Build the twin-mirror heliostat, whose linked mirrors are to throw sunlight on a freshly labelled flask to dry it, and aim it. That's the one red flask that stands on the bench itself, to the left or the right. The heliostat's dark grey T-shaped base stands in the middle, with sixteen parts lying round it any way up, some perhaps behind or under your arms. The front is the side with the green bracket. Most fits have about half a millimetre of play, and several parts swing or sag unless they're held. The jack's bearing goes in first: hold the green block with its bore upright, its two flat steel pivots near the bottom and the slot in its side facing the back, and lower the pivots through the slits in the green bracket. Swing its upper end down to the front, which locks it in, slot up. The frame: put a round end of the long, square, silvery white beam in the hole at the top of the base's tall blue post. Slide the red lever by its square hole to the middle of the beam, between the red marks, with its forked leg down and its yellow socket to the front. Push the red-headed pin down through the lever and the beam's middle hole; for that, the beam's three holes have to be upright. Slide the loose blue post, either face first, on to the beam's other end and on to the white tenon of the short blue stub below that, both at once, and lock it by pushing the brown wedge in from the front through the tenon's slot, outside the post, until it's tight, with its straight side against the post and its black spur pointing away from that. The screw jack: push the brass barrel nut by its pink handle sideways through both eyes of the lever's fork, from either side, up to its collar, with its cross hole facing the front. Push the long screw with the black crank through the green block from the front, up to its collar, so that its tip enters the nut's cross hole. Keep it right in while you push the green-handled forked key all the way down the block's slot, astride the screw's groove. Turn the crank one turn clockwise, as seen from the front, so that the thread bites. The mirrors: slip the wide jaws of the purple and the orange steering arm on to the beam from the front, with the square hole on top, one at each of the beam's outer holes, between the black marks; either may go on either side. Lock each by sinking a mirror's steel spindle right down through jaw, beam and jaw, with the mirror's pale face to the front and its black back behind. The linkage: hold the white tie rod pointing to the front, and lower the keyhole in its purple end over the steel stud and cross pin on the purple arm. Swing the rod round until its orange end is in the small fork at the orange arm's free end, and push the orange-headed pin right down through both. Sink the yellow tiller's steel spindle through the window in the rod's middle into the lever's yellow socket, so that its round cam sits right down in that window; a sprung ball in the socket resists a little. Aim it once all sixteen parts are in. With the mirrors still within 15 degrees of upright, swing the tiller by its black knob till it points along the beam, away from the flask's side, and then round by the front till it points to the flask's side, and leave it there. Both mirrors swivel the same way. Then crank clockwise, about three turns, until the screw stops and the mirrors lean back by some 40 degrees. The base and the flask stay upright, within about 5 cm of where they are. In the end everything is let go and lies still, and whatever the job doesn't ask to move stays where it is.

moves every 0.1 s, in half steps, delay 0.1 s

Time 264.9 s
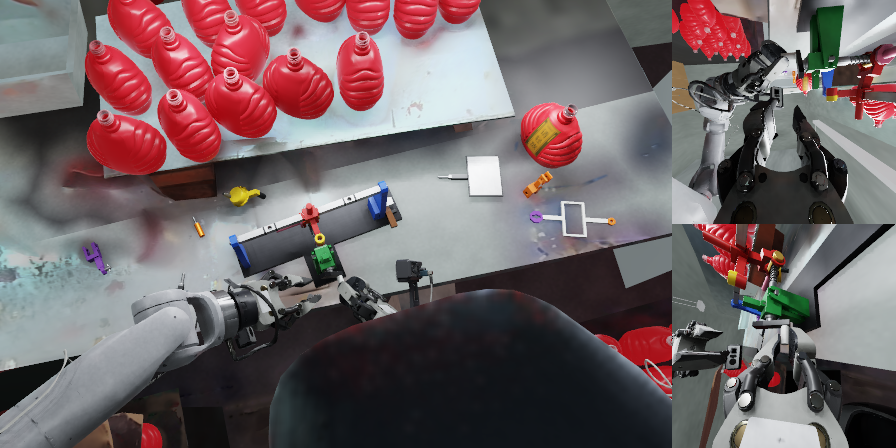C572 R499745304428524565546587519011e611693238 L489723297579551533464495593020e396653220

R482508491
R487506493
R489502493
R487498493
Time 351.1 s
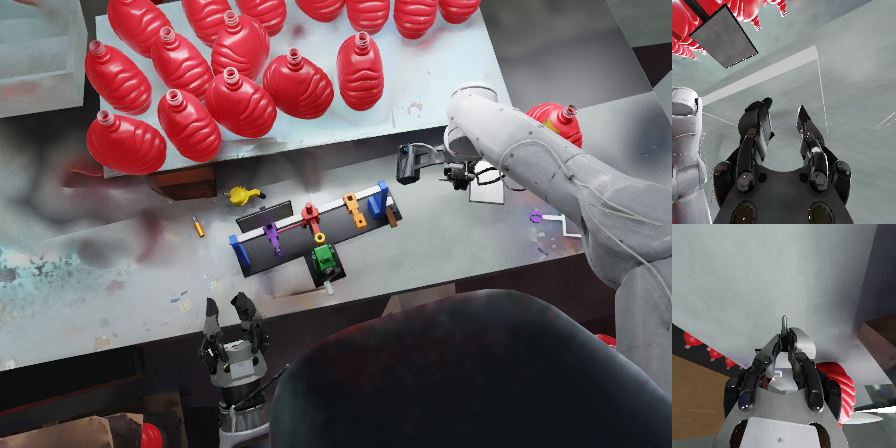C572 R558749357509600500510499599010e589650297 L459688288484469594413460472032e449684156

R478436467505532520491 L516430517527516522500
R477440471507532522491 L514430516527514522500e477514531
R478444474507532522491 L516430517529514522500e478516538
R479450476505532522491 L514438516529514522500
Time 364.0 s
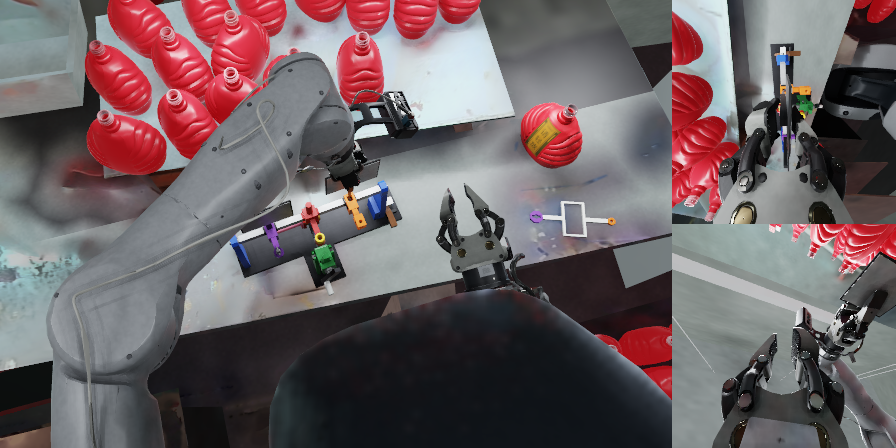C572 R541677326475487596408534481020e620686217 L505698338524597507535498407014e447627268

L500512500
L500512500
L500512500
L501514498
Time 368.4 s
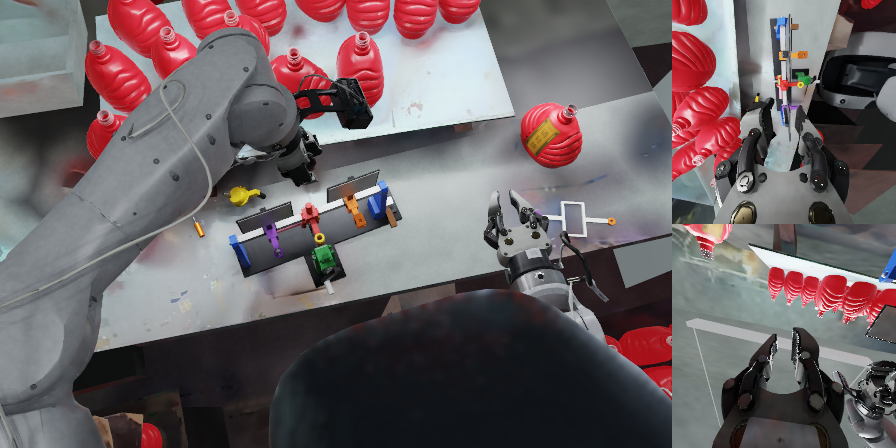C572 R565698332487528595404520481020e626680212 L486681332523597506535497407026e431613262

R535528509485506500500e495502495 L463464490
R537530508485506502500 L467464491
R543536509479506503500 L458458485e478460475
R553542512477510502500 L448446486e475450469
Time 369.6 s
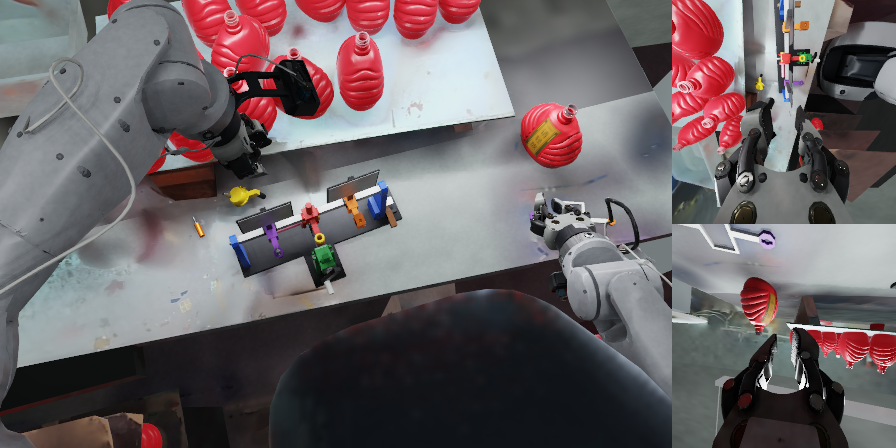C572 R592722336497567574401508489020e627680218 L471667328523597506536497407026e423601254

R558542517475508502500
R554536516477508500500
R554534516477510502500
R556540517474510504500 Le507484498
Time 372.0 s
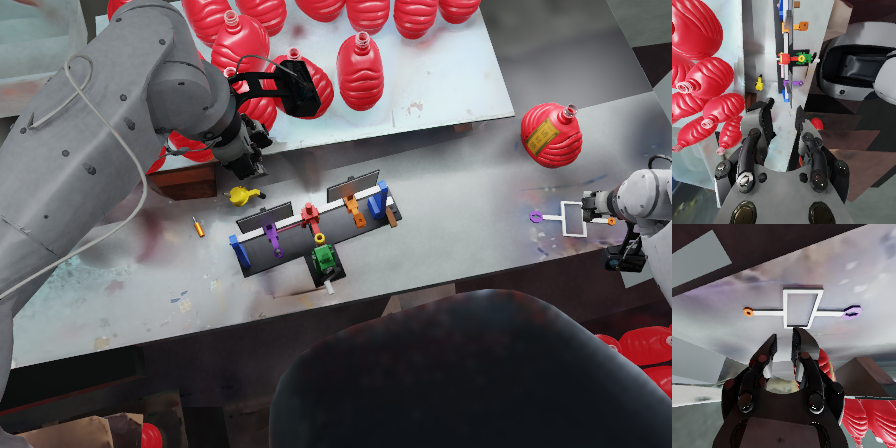C572 R625749343502596527400500505020e627677248 L472667328523597506536497407026e425598254

hold
hold
R499514504
R498526506
R497528505499500502500
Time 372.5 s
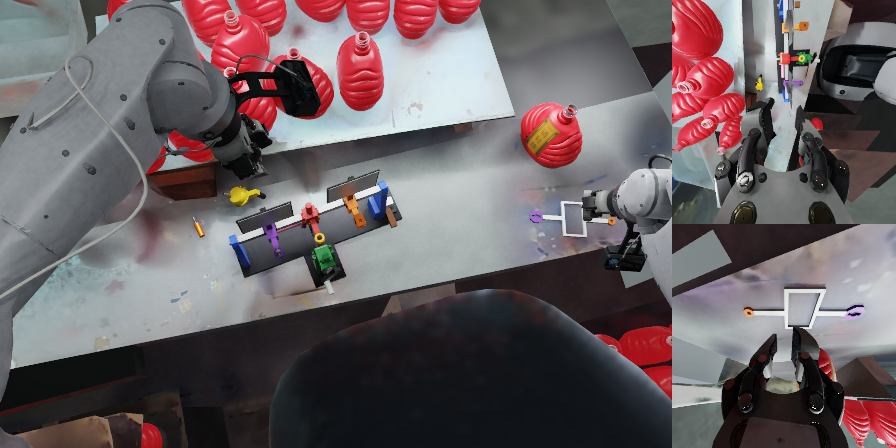C572 R625751344502596527400501506020e626678249 L472667328523597506536497407026e425598254

R497522503
R497518503
R497516503
R497510503
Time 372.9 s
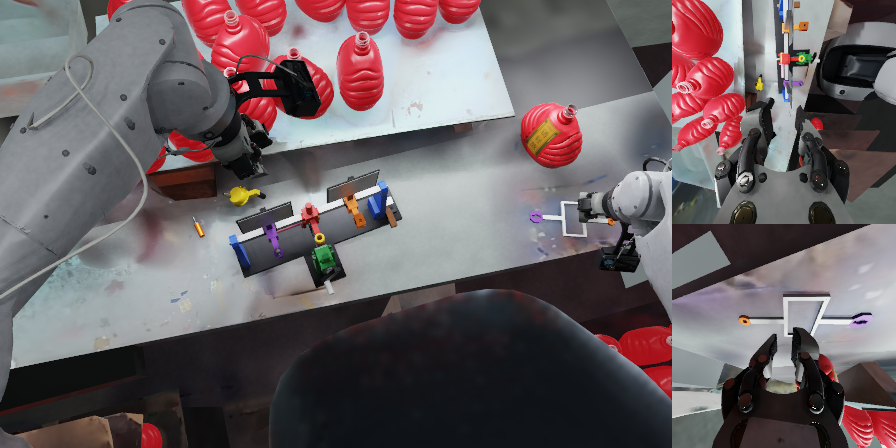C572 R625755344501596526400500506020e625679250 L472667328523597506536497407026e425598254

R497510503
R497514503
R497516503
R497510503502500501480
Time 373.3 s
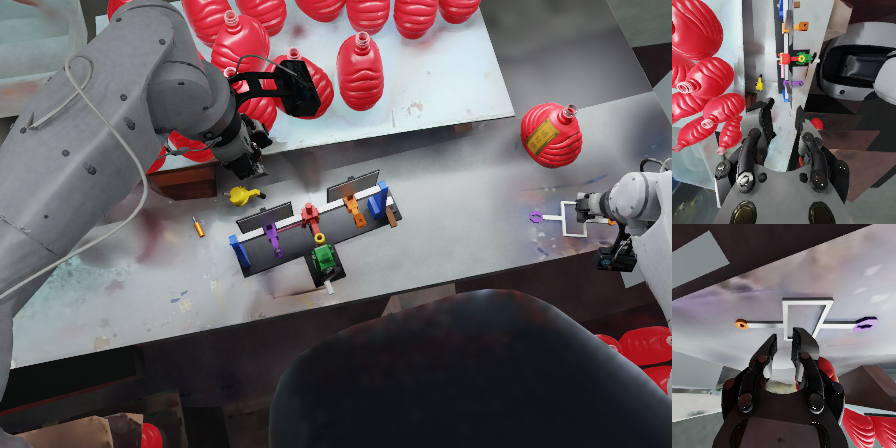C572 R625757345501596526400500506020e624680251 L472667328523597506536497407027e425598254

R498504501502500501480
R498502499500500500490
hold
hold
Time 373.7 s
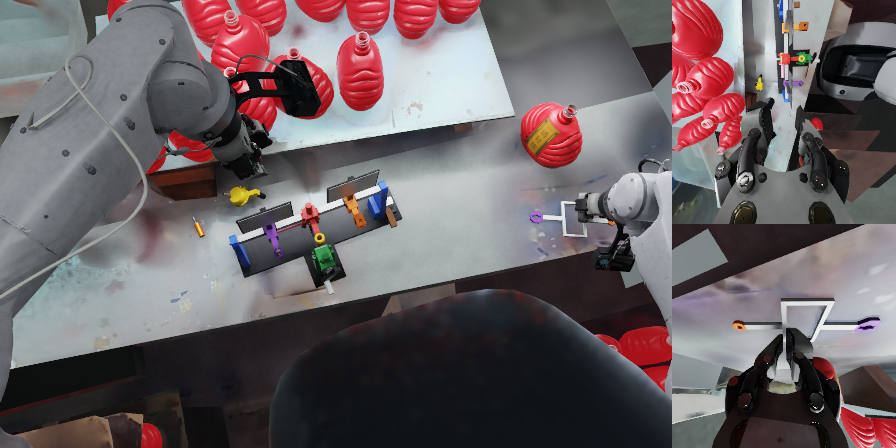C572 R625758346501596527400500506004e624680251 L472667328523597506536497407027e425597254

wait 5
R499482498 L500484500
R499460496 L500470500
R502456494 L499476504
R504466493 L501490504
R503478490
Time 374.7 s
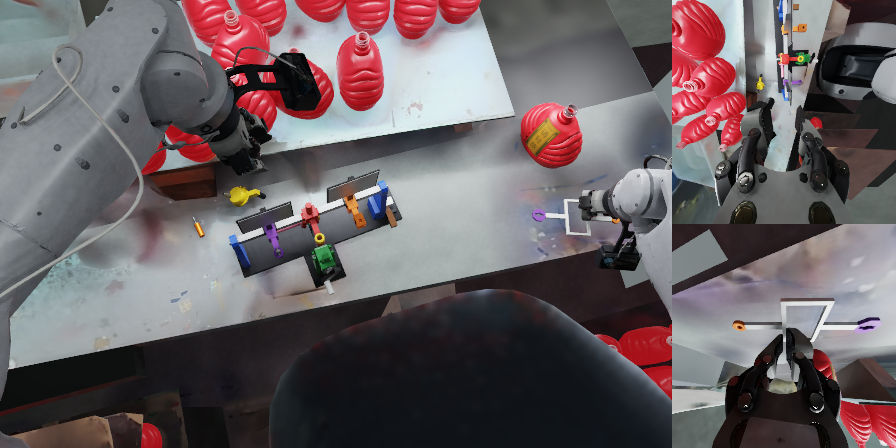C572 R624752344501596527400499506004e625679250 L472663328523597506535497407027e425596253

R504480493
R503482495
R503484495
R502484494
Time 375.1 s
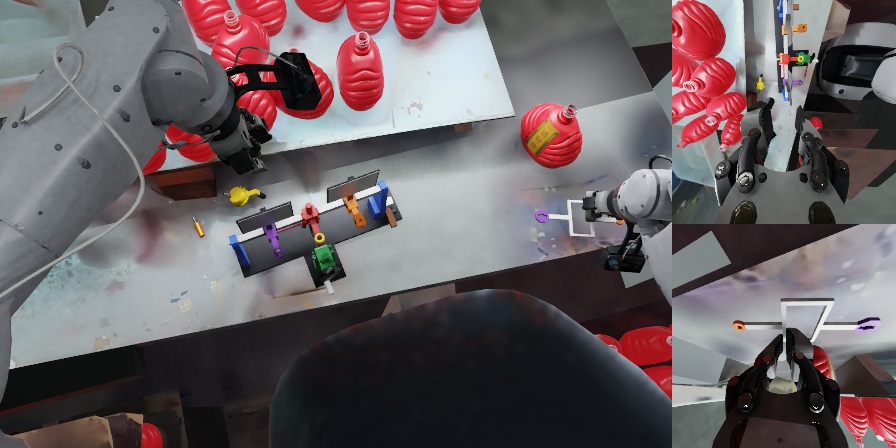C572 R624749343501596527400500506004e627677248 L472663328523597506535497407027e426596253

R502484494
R502488499e517482498
R504494501e514484502
R506496500
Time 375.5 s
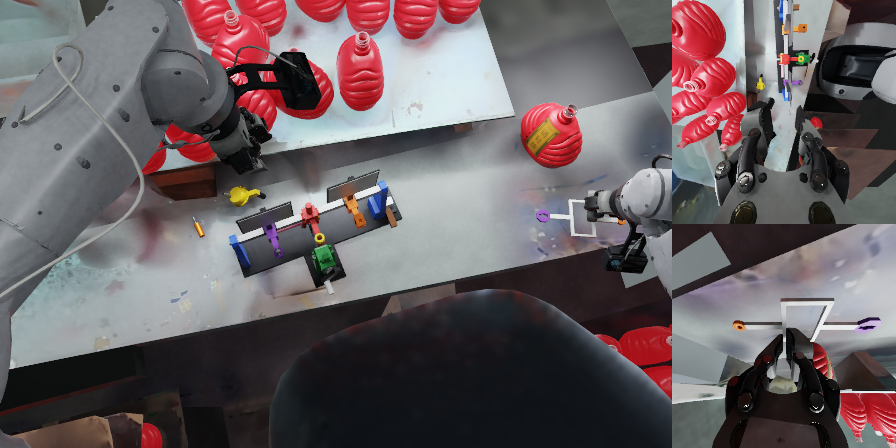C572 R624746342501596527400499506004e629676247 L472663328523597506536497407027e426596253

hold
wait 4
R491488504506486493497
R480476507512472487497
R475470508515466483497
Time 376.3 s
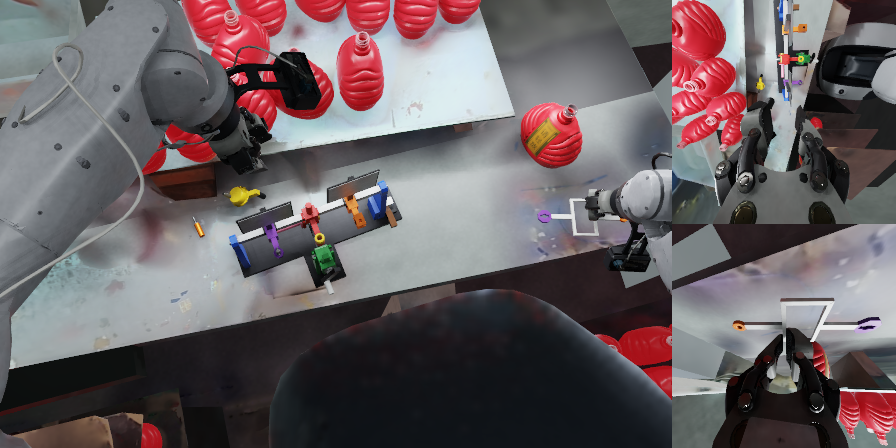C572 R623744343502595530400503500004e631674246 L472663328523597506536497407027e426596253

R478470507515468483497
R478470507515468483497
R478468507515468483497
R478468507515468483497
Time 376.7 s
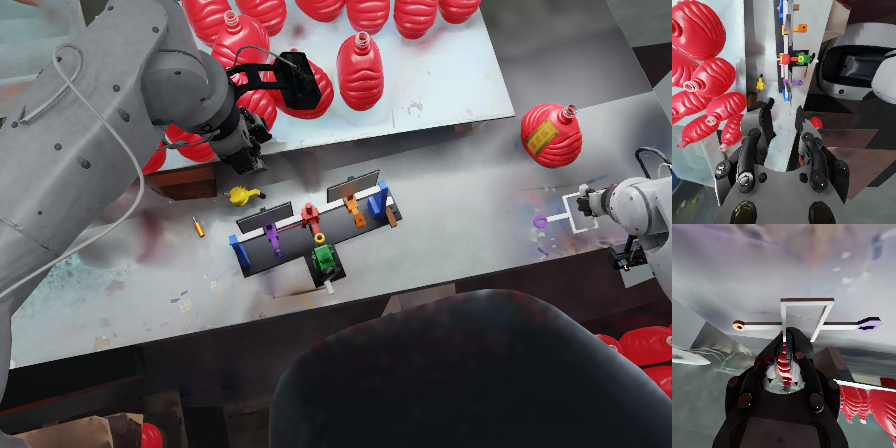C572 R618738345505591541404515478004e634670243 L472663328523597506536497407027e426596253

R477468508515466481497
R478468507515466481497
R478468507515468483497
R478468507515468483497e512484487
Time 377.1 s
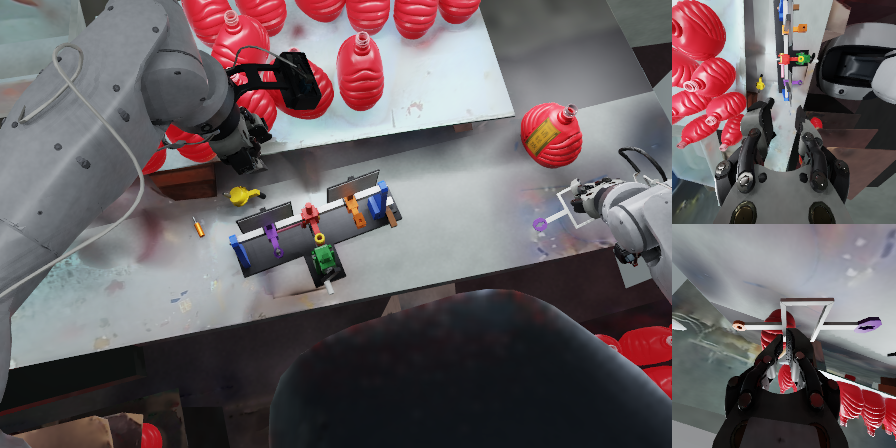C572 R613732347505585553414531459004e638665241 L472663328523597506536497407027e426596253

R478468507515468483497e509486488
R475470508515468483497
R477470508515468483497
R478468507515468483497
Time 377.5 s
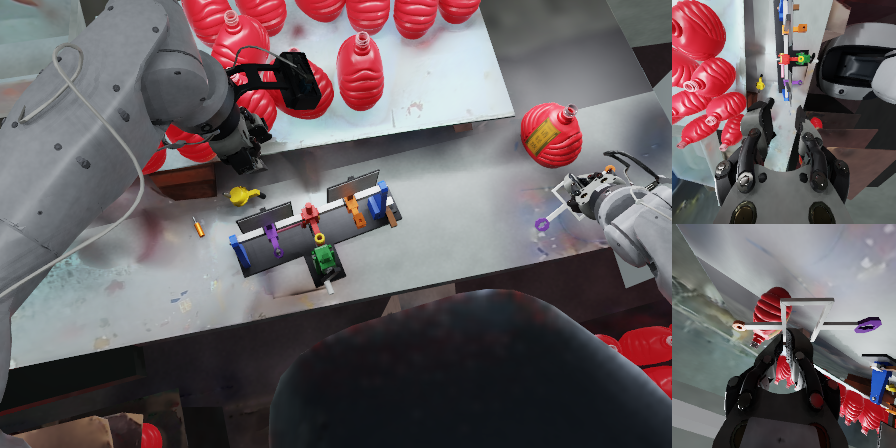C572 R608725349501578562430545445004e640661239 L472663328523597506536497407027e426596253

R478468507515468483497
R478470507515468483497
R478470507515468483497
R478470507515470483497
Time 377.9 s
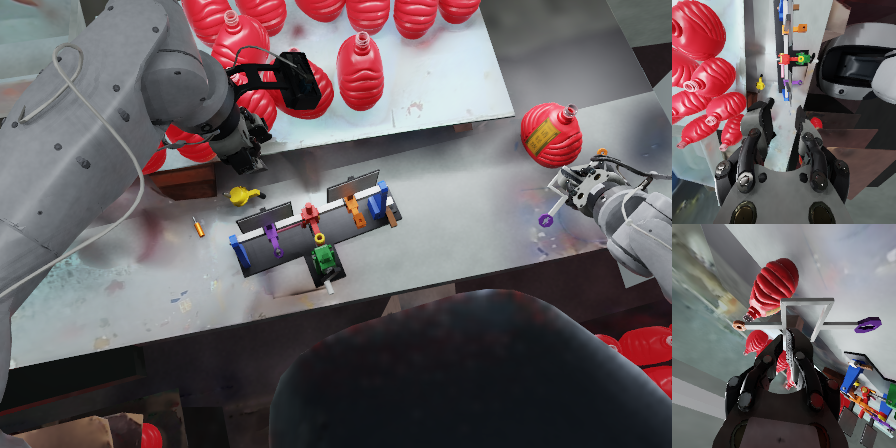C572 R603719351494571571450559437004e642656237 L472663328523597506536497407027e426596253

R478470507515470483497
R476470506515468481497
R478470507515468481497
R477470508515468483497
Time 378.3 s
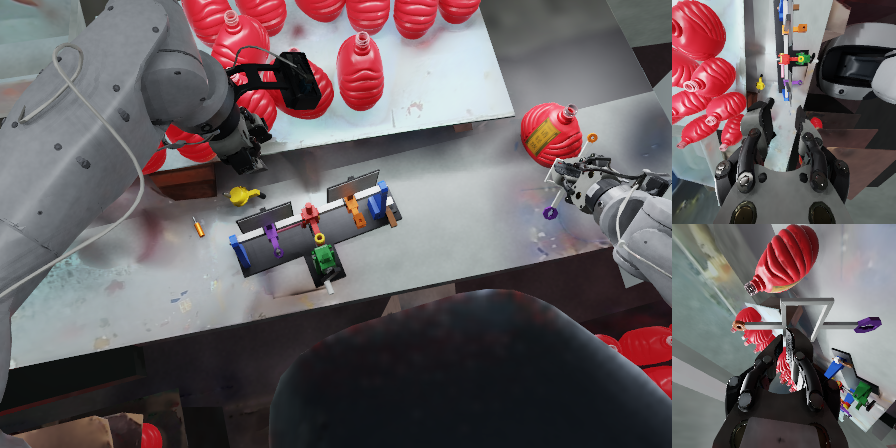C572 R597712352486563576474572435004e644653237 L472663328523597506536497407027e426596253

R477468508515470483497
R479468509515470483497
R477468508515468483497
R480470507515470483497
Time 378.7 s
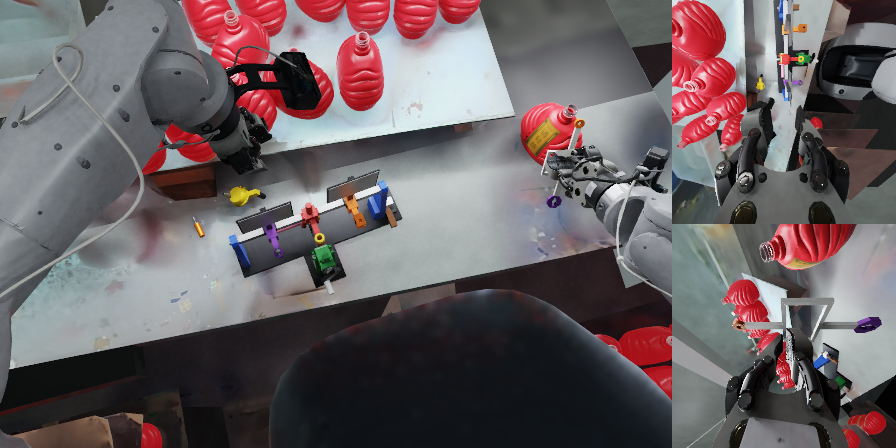C572 R592706354475557578497580441004e645650237 L472663328523597506536497407027e426596253

R481470508515470483497e501496502
R481470509515470483497
R482468512515470483497
R480468511515470481497
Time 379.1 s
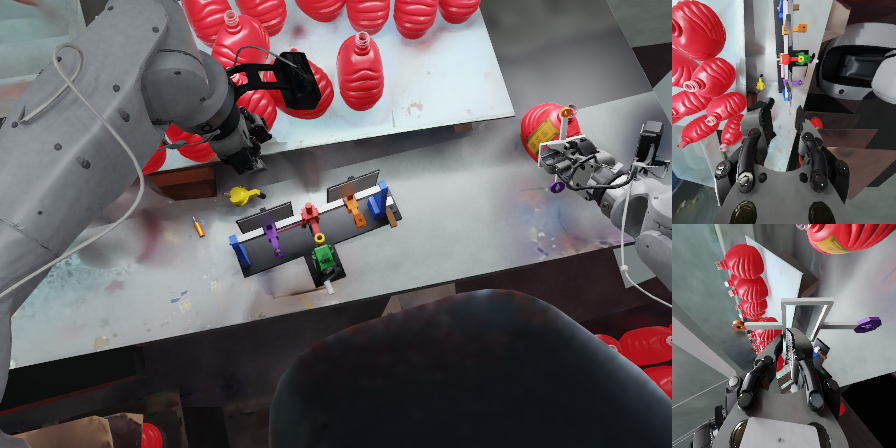C572 R586700355463552577520585452004e645648237 L472663328523597506536497407027e426596253

R480468511515470481497
R479468511517470484497
R480466511517470484497
R480468511515470483497
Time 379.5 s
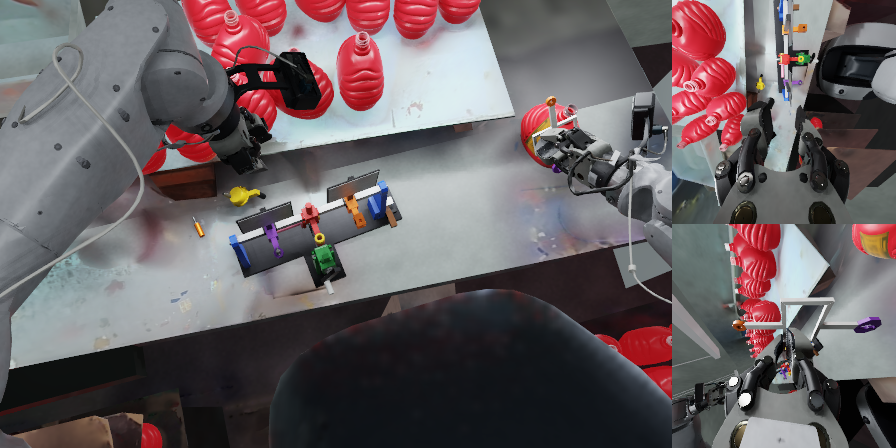C572 R581694356452549573540586468004e645645241 L472663328523597506536497407027e426596253

R480466513517470484497
R480468511517470482497
R480468511515470481497
R478466513515470483497
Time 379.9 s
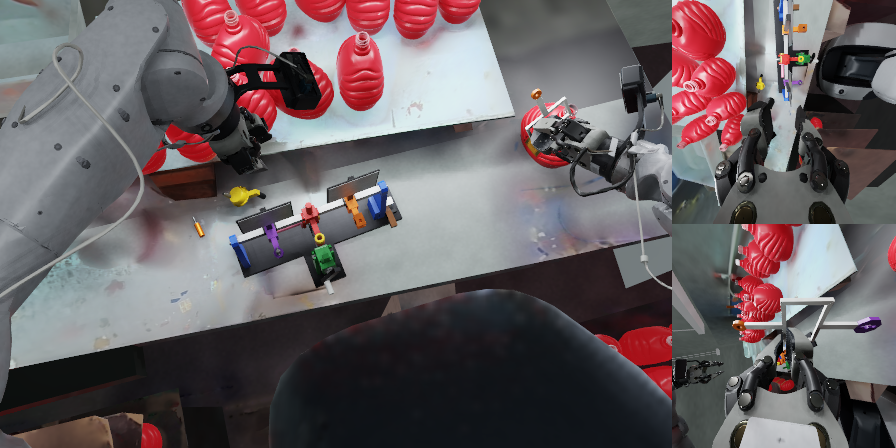C572 R576688357441548566555583489004e645640245 L472663328523597506536497407027e426596253

R480464513517470484497
R489476510511482489497
R500488508505496495497
R503496505
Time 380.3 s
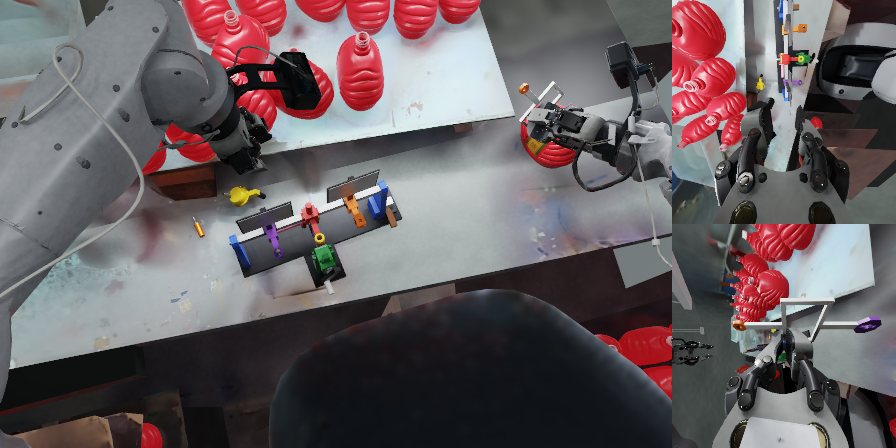C572 R572683358435548559563578505004e644636250 L472663328523597506536497407027e426596253

R503496505
R503496505
R503496505
R501496502
hold
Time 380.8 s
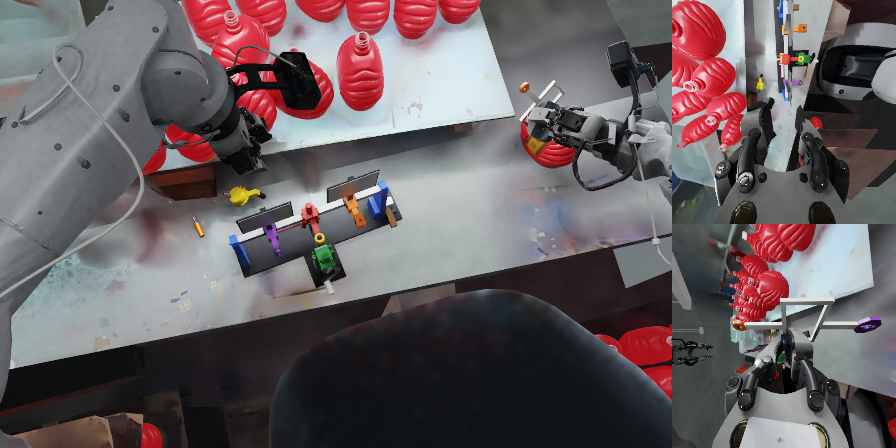C572 R572683359436548559563578505004e644636250 L472663328523597506536497407027e426596253

hold
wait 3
R487490501506486493497
R477480500512474487497
R468478498513470481497
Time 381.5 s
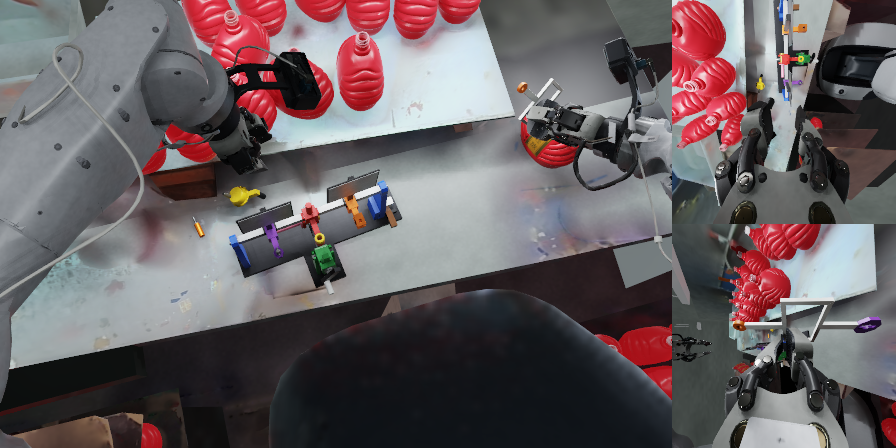C572 R571681359433548557565575512004e644635251 L472663328523597506536497407027e426596253

R463482492513470481497
R450494477512468478497
R445508465509470475497
R438512455507470475497
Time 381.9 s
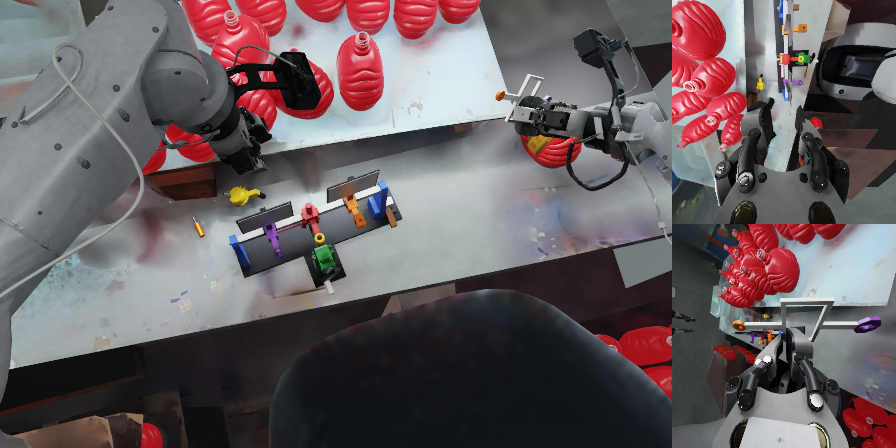C572 R563679356430554547570563532004e642630257 L472663328523597506536497407027e426596253

R438514453506470477497
R459512468504480485497
R459514466504482485497
R451520458506476479497
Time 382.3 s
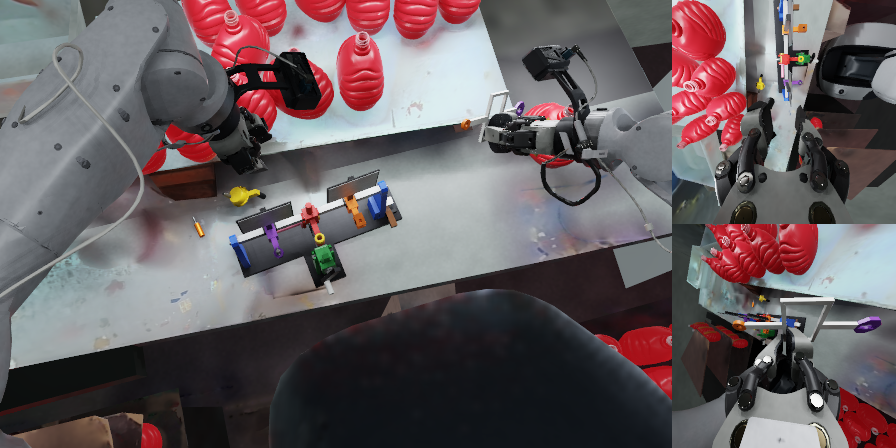C572 R553681348431562538572551547004e640625261 L472663328523597506536497407027e426596253

R457514466504480485497
R459514466504482485497
R452520461506478479497
R460516465502480484497
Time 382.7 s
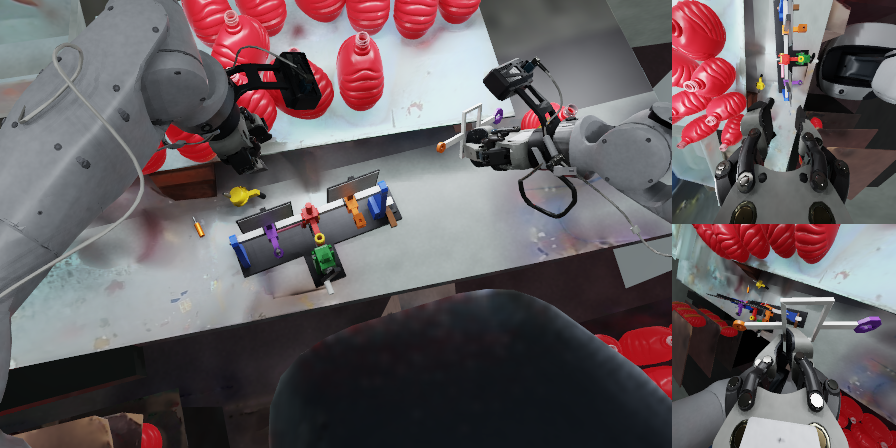C572 R544684342434568532570540559004e637621265 L472663328523597506536497407027e426596253

R460516465503480482497
R451520458506476479497
R458516464504480485497
R460516465505480483497
